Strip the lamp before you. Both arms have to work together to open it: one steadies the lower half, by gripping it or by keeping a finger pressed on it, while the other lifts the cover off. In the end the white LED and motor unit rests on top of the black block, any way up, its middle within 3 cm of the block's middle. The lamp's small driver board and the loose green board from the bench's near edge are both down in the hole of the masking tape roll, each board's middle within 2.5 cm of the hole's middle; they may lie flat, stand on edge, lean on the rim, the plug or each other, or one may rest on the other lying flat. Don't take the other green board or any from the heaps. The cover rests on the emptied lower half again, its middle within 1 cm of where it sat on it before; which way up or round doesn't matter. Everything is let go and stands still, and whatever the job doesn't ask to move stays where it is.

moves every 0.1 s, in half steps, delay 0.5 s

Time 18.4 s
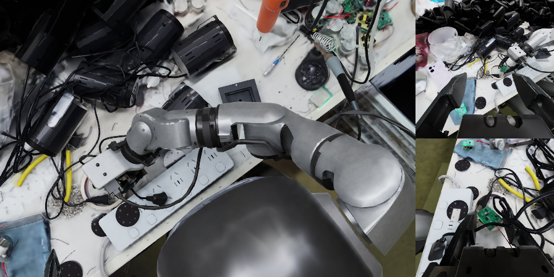C580 R452675259447571454437504578043e522627277 L435628232488556582599498516080e471627179

R487482496503496506500
R487484499503496506500
R487482499503496506500
R487482499503496506500
R487482499503496506500
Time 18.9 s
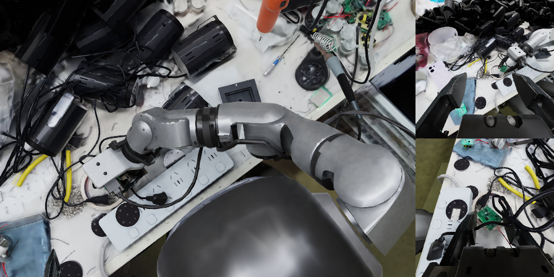C580 R452675259447571454437503578043e522627277 L435628232488556582599498516080e471627179

R487482499503498506500
R487482499503498506500
R487486499503498506500
R490488502
R490488502
R489486500
R489486500
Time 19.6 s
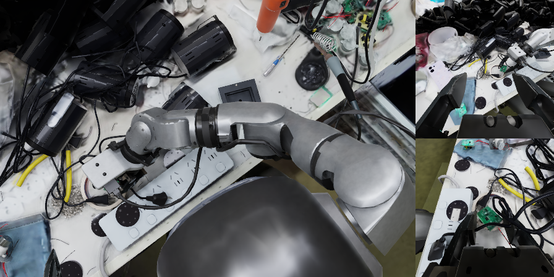C580 R452674258447571454437503577043e522627277 L435628232488556582599498516080e471627179

R482494496
R477500492
R479502496
R483502500
R484502499
R486502497
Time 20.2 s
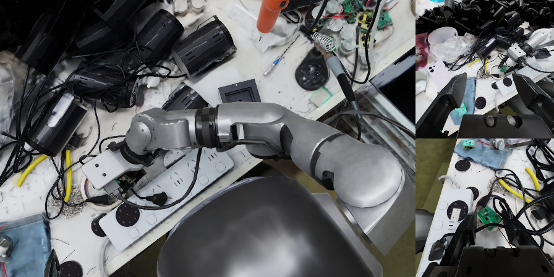C580 R451674258447571453437503577043e521627276 L435628232488556582599498516080e471627179

R489498500
R489496500
R489498500
R490500499
R492500500
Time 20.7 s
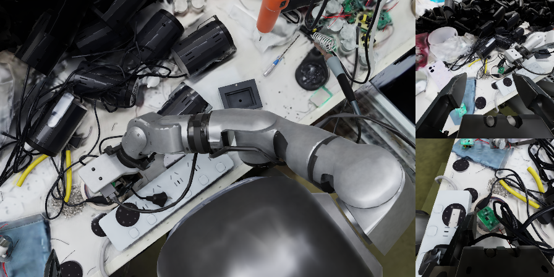C580 R449677257446571454437503578043e518626274 L435628232488556582599498516080e471627179

R490494499
R490492499
R490490499501496504514
R490490499501496504511
R491488497501496504507
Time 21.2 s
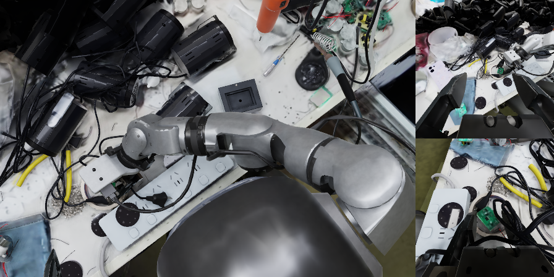C580 R449679257446571454437503578043e517626272 L435628232488556582599498516080e471627179

R491488497
R490488496
R493492499
R492492500
R491490497
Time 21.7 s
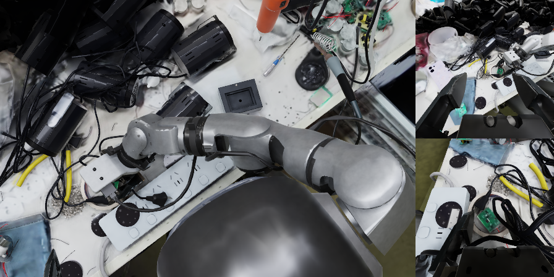C580 R449679257446571454437503578053e516626272 L435628232488556582599498516080e471627179

R492490500
R491488497
R492490500
R492490500
R492490500
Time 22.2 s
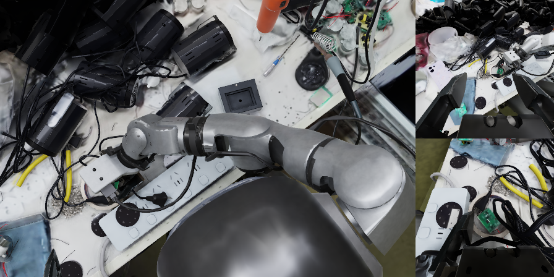C580 R449679257446570454437502577053e516626272 L435628232488556582599498516080e471627179

R491488497
R491488497
R491488497
R492492500
R492492500
R493490499
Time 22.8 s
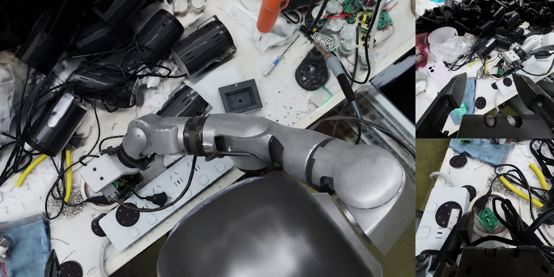C580 R449679257446570454437502577053e516626272 L435628232488556582599498516080e471627179

R491488497
R491488497
R493492499
R493492499
R493492499
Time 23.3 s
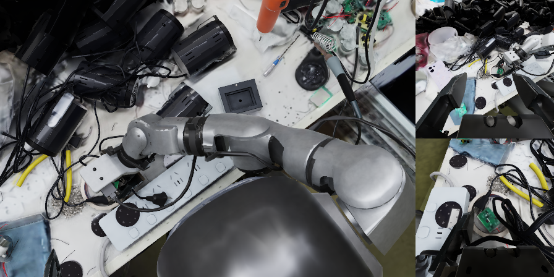C580 R449680257446571454437502577053e516626272 L435628232488556582599498516080e471627179

R493492499
R494494500
R497496500
hold
hold
hold
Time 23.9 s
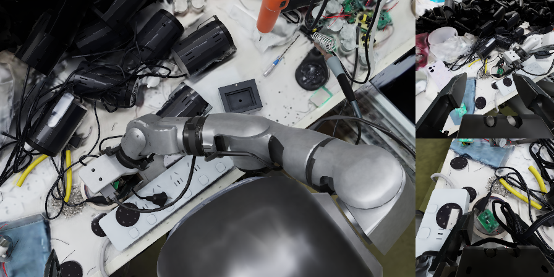C580 R448678257446570454436501577053e516626272 L435628232488556582599498516080e471627179

hold
hold
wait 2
R504474504
R509450508
R519440521500500497500
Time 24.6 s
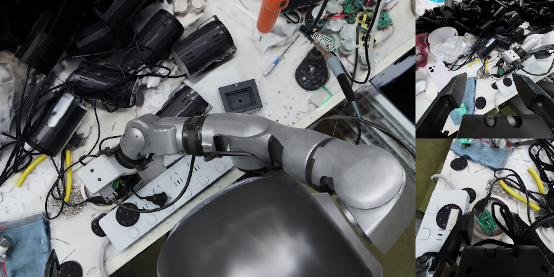C580 R448678257446570454436501577053e517625273 L435628232488556582599498516080e471627179

R529444525500498494500
R535458545503498491514
R538468553504498490514
R539478560504498490508
R541480562506498491511
R542482560507498490510
R542482560507498490505
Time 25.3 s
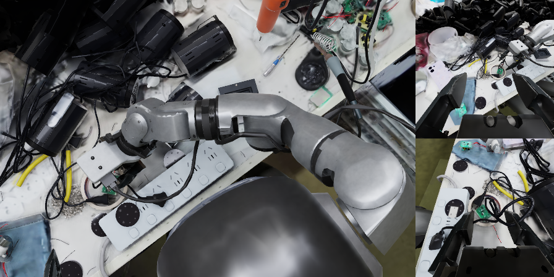C580 R453668265448574457435499576059e523624281 L435628232488556582599498516080e471627179

R548484554507498490500
R555488553508498489500
R555488550508496489500
R559492546510496487500
R564494548513498487500e543490513
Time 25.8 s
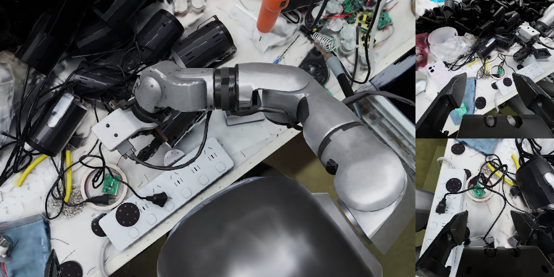C580 R462665279455580461434499575076e529619289 L435628232488556582599498516080e471627179

R560494541513496490500e541492509
R540494530510500493500
R534494531508502494500
R533496523506500494500
R536498526506500494500
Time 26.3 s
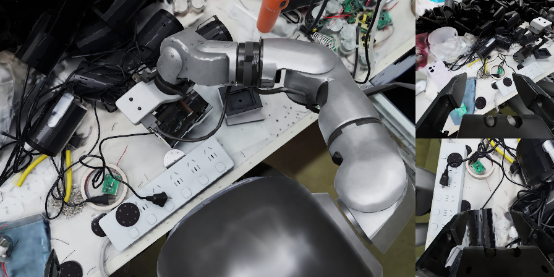C580 R476663290465587466432501573076e537614294 L435628232488556582599498516080e471627179

R530500521504500496500
R524500518504502496500
R519500515
R516500515503502497500
R516500515
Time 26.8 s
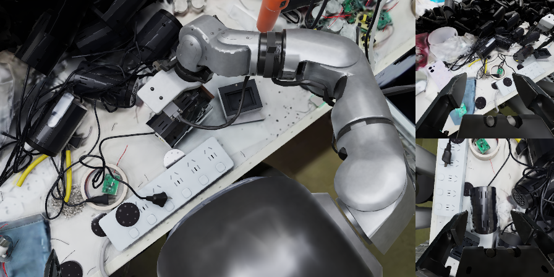C580 R485662295471591471430500572076e543613296 L435628232488556582599498516080e471627179

R514500514503502497500
R513500513
R513500513503502497500
R512500514
R509500511
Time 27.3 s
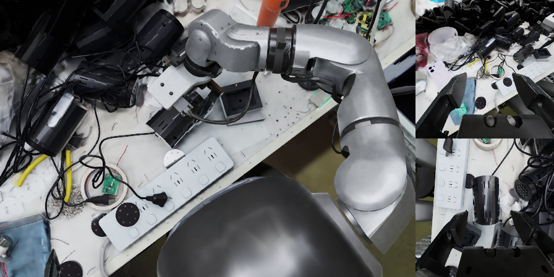C580 R488662297473592473430501571076e546611297 L435628232488556582599498516080e471627179

R506500511
R504500510
R504500510
R504500510
R504500510
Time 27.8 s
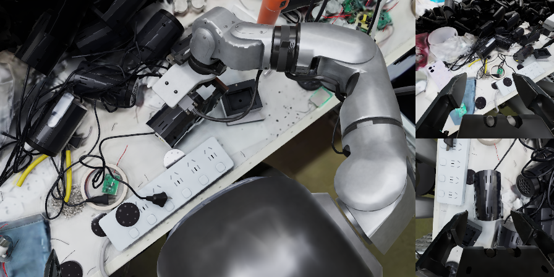C580 R490662298475593474429501571076e547611297 L435628232488556582599498516080e471627179

R504500510
R503500508
R500498506
hold
hold
L500500503e499500501
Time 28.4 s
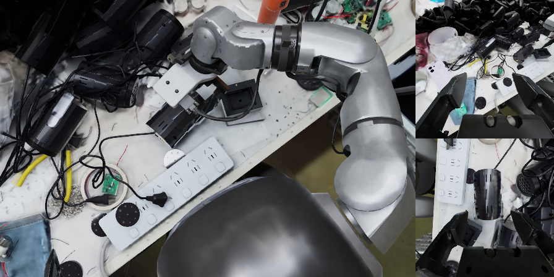C580 R491662299475593474430501571076e547611297 L435628232488556582599498516080e471627179

L502502507500504500500e497502503
L505504515501508499500e494502506
L506506525503512500500e492504509
L509506534504516499500e487504513
L515508542506520497500e482506516
L518508551506524497500e479506519
L522510558506528497500e476506522
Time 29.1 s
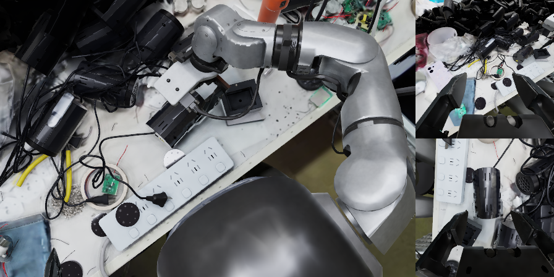C580 R491662299474593474430501572076e547611297 L436629234490556582599498514080e470628179

L528510563506532497500e474504524
L535510567506534497500e475506526
L541510570508534497500e474504530
L546510573508536497500e474504533
L554508574507538498500e472502534
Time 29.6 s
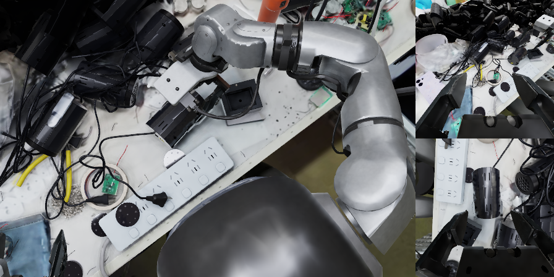C580 R491662299474593474430500572076e547611297 L438630243502553585600497500080e467629183

L559508574507540498500e470498537
L565508571507540498500e470496537
L570510568507540498500e471496539
L575510564506540500500e471492542
L576512557504538499500e472490540
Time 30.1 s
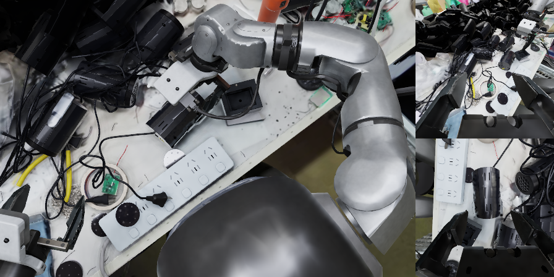C580 R491662299474593474430501572076e547611297 L446632258524547585597496475080e461630190

L576514551501536499500e472488540
L576516545501534499500e474486541
L574520538500532500500e475484540
L571522533499530501500e477480539
L566524527497526500500e478478537
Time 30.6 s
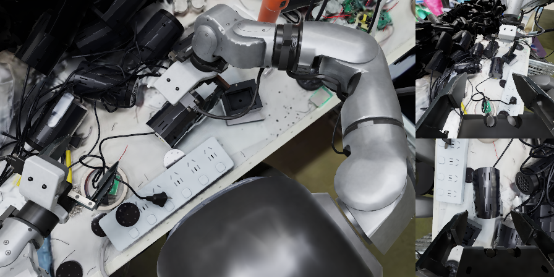C580 R491662299474593474430501572076e547611297 L462634274549544575584499446080e453628199

L560530519494524500500e479476536
L553532515493520502500e481476531
L543534511494516503500e482474530
L534536508493512504500e484474529
L526538505493508504500e486474526
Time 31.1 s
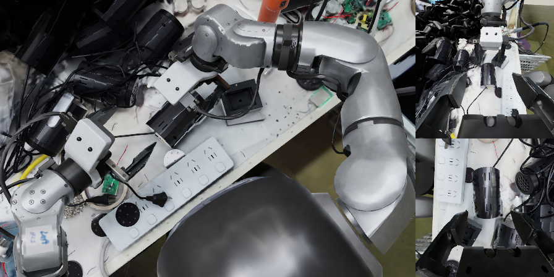C580 R491662299474593474430501572076e547611297 L475638282562546563572499430080e448625207

L517538503492506506500e488474524
L508538500492502506500e488472521
L499536501493500507500e489472520
L492534500492498509500e490474519
L487534499492496509500e492476517
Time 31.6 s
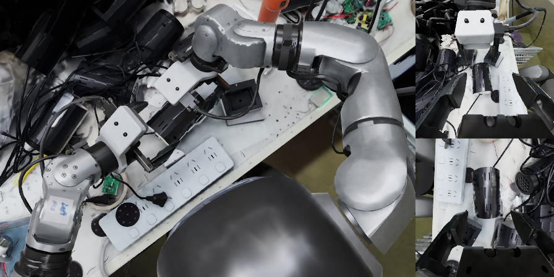C580 R491662299474593474430501572076e547611297 L484648284567553553563497423080e445619213

L482530499494494509500e493476513
L477526500496492507500e493476510
L476520502497492509500e493478510
L475518503497492509500e494480509
L475512503499492507500e496482507
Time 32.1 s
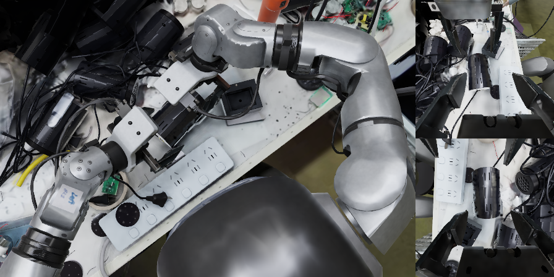C580 R491662299474593474430501572076e547611297 L483657283563561548564495423080e442614217

L476508505499492507500e497484506
L479504505500494506500e497486506
L485500507501496504500e499490504
L487494510e499492504
L493490513e500496503
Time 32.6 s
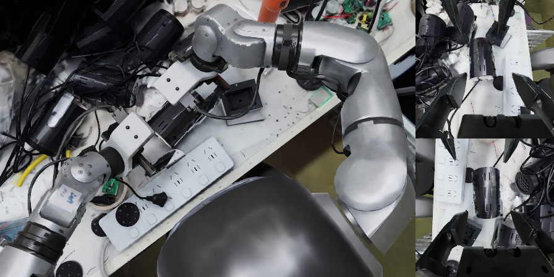C580 R491662299474593474430501572076e547611297 L477664281556568548568496427080e441610218

L495486514
L497486514
L497486514
L497486514
L497486514
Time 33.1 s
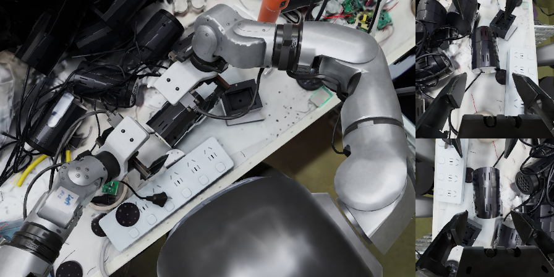C580 R491662299474593474430501572076e547611297 L475667280552571547570496429080e441608219

L497486514
L497486514
L497488511
L500492508
L500496506
L499496504
L499496504
L501496504
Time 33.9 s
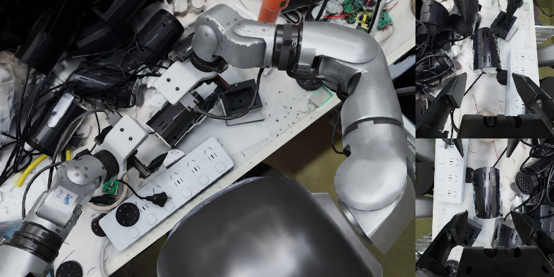C580 R491662299474593474430501572076e547611297 L474666281552570549570497429080e441608219

L500496503
L500496503
L500496503
L501496504
L500496503
L500496503
L500496503
L500496503
L500496503
L500498503
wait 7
R497510494500498500500 L507508504500498500500
R494518492500496500500 L514518508500494500500
R493524487500494500500 L517526508500492500500
R491526486501492499500 L513530504497492500500
R494518492 L506522500497494500500
R496516493 L503524497
R496518493501496501500 L503526494
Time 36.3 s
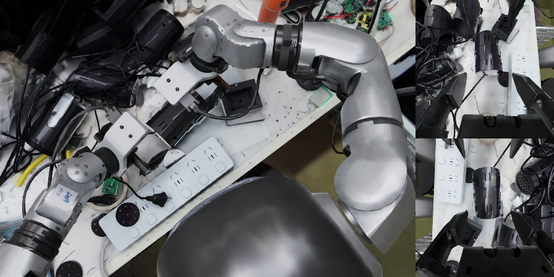C580 R491663299475593474430501571076e547611297 L476666283552569550571499429080e441609220

R494520492 L504528496
R494520492 L503526497
R496516493500496500500 L503526497
R497516494 L501524496
R499514496 L500522494
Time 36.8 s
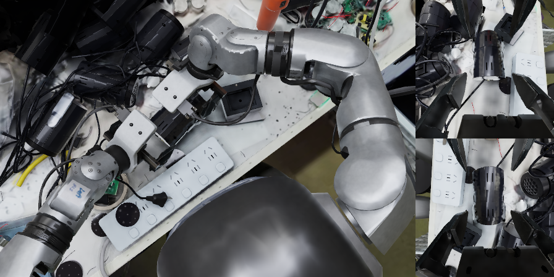C580 R489667297476593473428501569076e545613296 L478670284550569552574498432080e442612222

R499514496 L500520494
R499512496 L500520494
R499510496 L501520493
R499510496 L501518493
R499510496 L501516493
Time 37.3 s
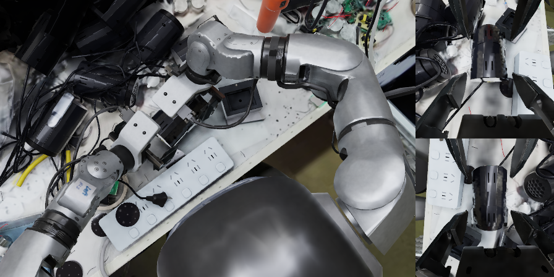C580 R489671296476593473427501568076e544615295 L478674285550569553574498433080e443615223

R499510496 L501516493
R499510496 L503516491
R499510496 L503516491
R499510496 L503516491
R499512496 L501516493
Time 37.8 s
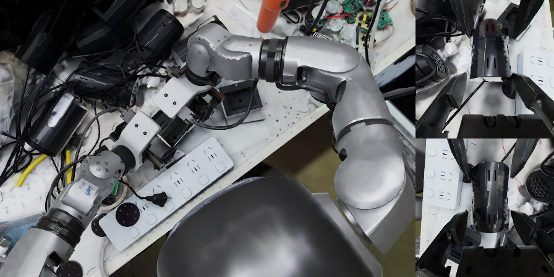C580 R489672296476593473427501568076e544616294 L478676285549569553574498433080e444616224

R499512496 L501514493
R499512496 L503514491
R499510496 L503516491
R499510496 L503516491
R499508496 L503512491
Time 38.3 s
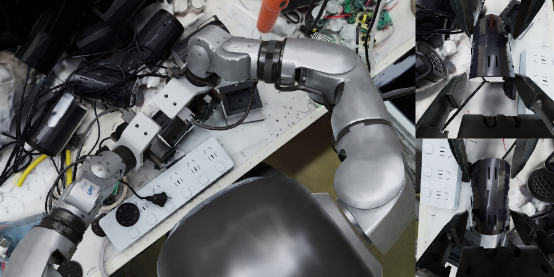C580 R489674296476593473427501569076e543616294 L478678285549569553574498433080e445618224

R499506496 L503510491
R499504496 L504508490
R500502494 L503508491
R500502494 L503508491
R500502494 L501508490
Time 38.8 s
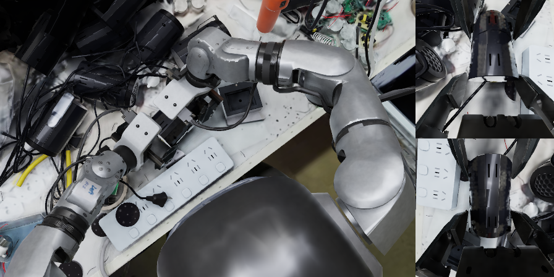C580 R489676296476593473427501569076e543617294 L478679286549569553574498433080e445618224

R499502496 L504508490
R499502496 L503508491
R500502494 L501508490
R499502496 L504508490
R499502496 L504508490
R499502496 L504508490
R499502496 L503508489
R499502496 L504508490
R500502494 L504508490
R499502496 L504508490
R499502496 L504508490
R500502497 L504508490
R499502496 L504508490
R500502494 L504508490
R500502494 L503506491
R499502496 L503504494
R499502496
R499502496
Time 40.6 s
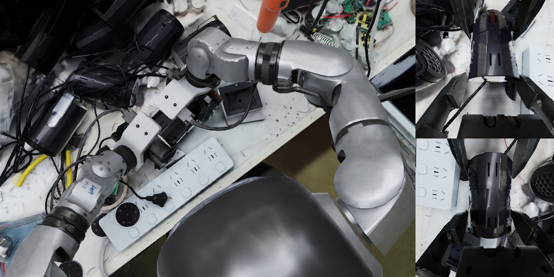C580 R489676296476593473427501568076e542617294 L478680285549569553574498433080e445619224

R499502496
R500502494
R499502496 L501500499499500501495
R499502496 L501500499499500501495
R499502496 L499500499500500500495
R499502496 L497498503500498500495
R499502496 L497498503501498501495
L497500503500498500495
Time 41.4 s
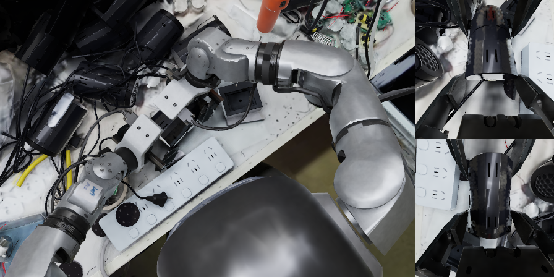C580 R488676296476593473427501568076e542617294 L478680284550570552574498432078e445619224

L499498501500500500495
L499498501500500500495
L497498503500500500495
L497498503500500500508
hold
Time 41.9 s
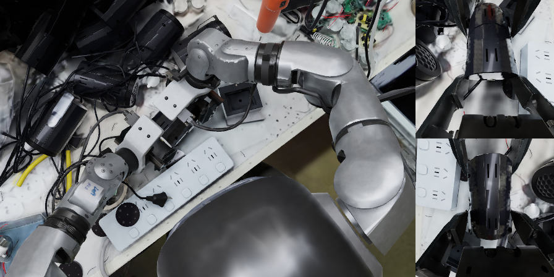C580 R489676296476593473427501568076e542617293 L478681284549570552574498433071e445619224

L497498503
L497498503
L497498503
hold
hold
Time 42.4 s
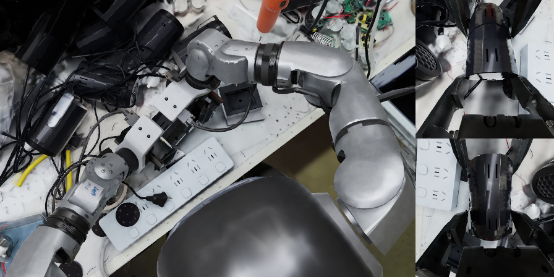C580 R488676296476593473427501568076e542617293 L478681284549570551574498432070e445619224

R500500500500500500460
R500500500500500500460
R501500499500500500460
R501500499500498500460
R501500499500498500460
hold
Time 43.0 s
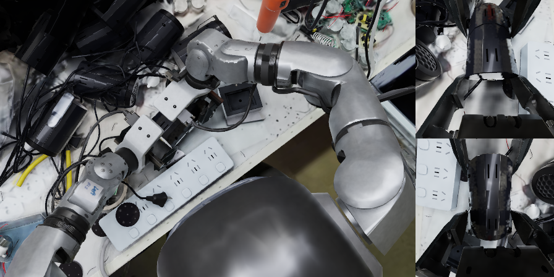C580 R488676296476593473427500568068e542617293 L478681284549570551573498432070e445619224

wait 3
R501492499
R500482500
R500476500
R497472503
R497468503
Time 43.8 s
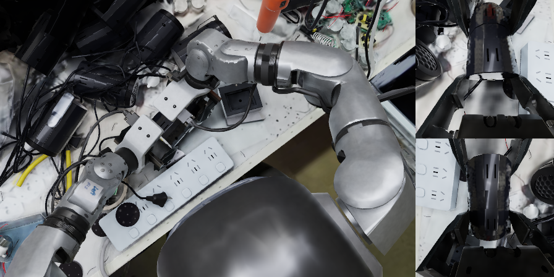C580 R488676296476593473426500568068e542617294 L478681284549570551573498432071e445619224

R493462502
R494462503
R494472500
R500474506
R504470510
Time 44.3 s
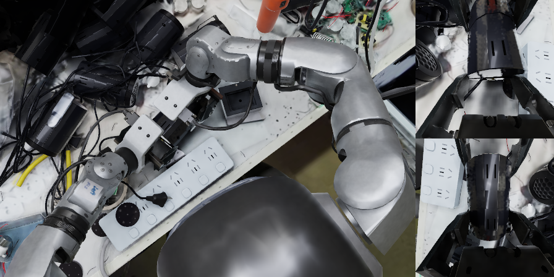C580 R489672296477594474425500566068e543615295 L478681284550570551573498432071e445619224

R509466517
R506470514 L501500499
R512478511 L501500499500500500514
R517482511 L501500499500500500510
R523484511 L503500497501500499506
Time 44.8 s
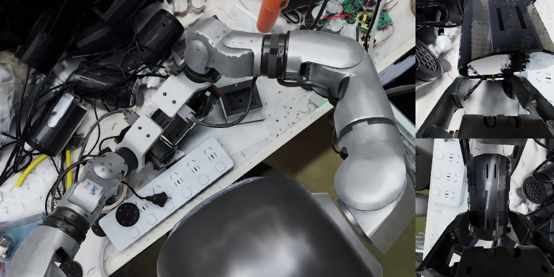C580 R490666297478594474425501566068e545612296 L478680284549570551573498432071e445618224

R526488508 L503502497
R517490505 L503502497
R518492498 L503494497
R523494494 L500488497
R528496494499506501490 L501480496
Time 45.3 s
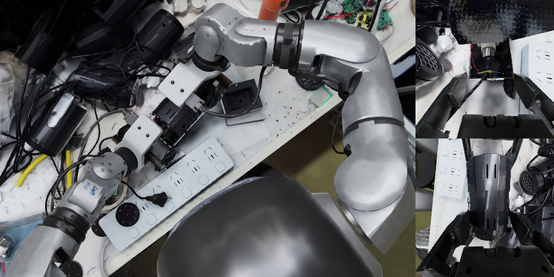C580 R494662300477594474425500566068e549610297 L478680284549570552574498432079e445618224

R527494492 L501478499
R527494492501504501490 L503478500
R524494495 L503482500
R523496494 L503486500494500503495
R525496494 L501490499492500506495
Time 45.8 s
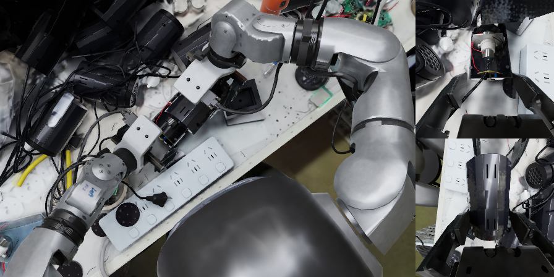C580 R500662300478594473425501566068e554608296 L478678284549570552574499433079e444617224

R527496492500504500490 L503492500490500507500
R527496490 L503496497490500507500
R527496490 L503496497490500507500
R528498491500506500490 L504496499492502506500
R514496494 L504498499493502504500
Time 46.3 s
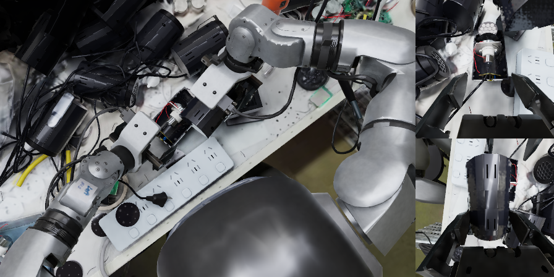C580 R507662298479594475425501566068e561607295 L478674285548571551574498433075e443614224

R513496496 L504500499493500504495
R517498497 L504500499492500506495
R523498497e524500487 L504500499490502507495
R518498495e521500487 L501500499492502506500
R516496498 L500502497492500506500
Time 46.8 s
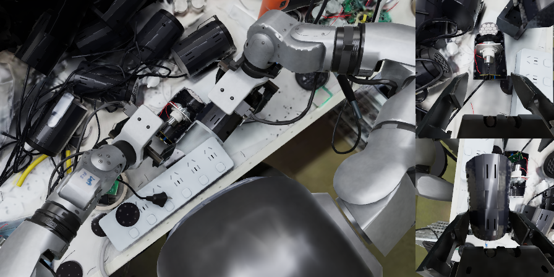C580 R513661296480595475425501566068e566605293 L478673285545576547574498433075e443612226

R516496501504504501490 L501502496493500507500
R514498500 L503502497493502507500
R513500501 L503500497494502506500
R513500501 L503502497493500504500
R511500500 L501502499493500504500
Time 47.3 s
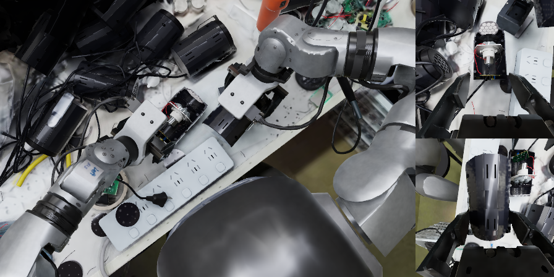C580 R517661294479594475426502567068e570604292 L478673285541580543574498433068e443611229

R510498498501504499490 L501502499494502503500
R510498498
R508500500 L499502499497500503500
R507502501 L500500500486500514495
R504500501 L500498500475500523495
